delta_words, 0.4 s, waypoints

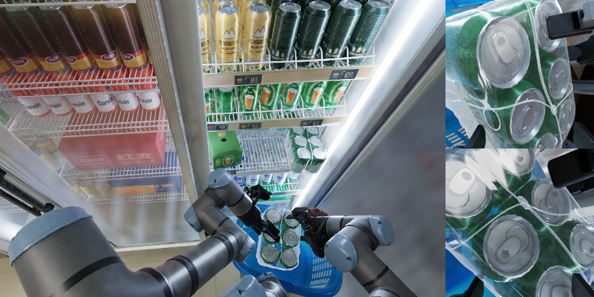R 262 863 281, -49 82 29, -48 -54 69, 88. L 168 854 245, 59 71 -37, 53 -69 -48, 88. Camera 890, 0 80 60, 100 0 0

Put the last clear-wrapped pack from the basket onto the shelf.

R left 8 up 22 away 8 tipaway 1 close 1 L up 26 away 8 ccw 2 tipright 1
